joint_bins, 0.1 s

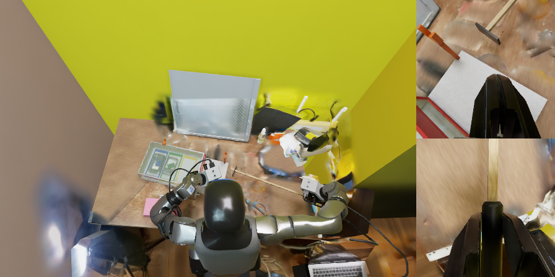R joints 3 -100 31 25 47 -22 60, 161 -373 96, 13 27 -95, 89 -45 -1, 18. L joints -39 44 -32 -34 -19 61 -31, 266 12 100, 34 -66 -67, -94 -29 -19, 0. Camera -143 41 1156, 50 1 -87, -3 -100 -2

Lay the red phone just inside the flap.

128 128 128 129 128 127 128 0 125 130 121 128 132 121 125 0
